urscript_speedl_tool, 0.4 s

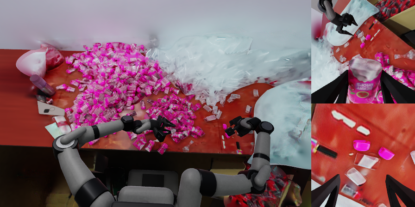R 498 1016 316, 0 100 0, -46 0 89, 64. L 83 867 276, 92 40 -5, -35 72 -60, 42. Camera 1138, -1 90 44, 100 1 0

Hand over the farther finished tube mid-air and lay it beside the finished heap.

speedl(in_tool([0.000, 0.000, 0.000, 0.00, 0.00, 0.00]), a=5) # right
rq_move(73) # right
speedl(in_tool([-0.002, -0.003, -0.001, 0.00, 0.00, 0.00]), a=5) # left
rq_move(168) # left
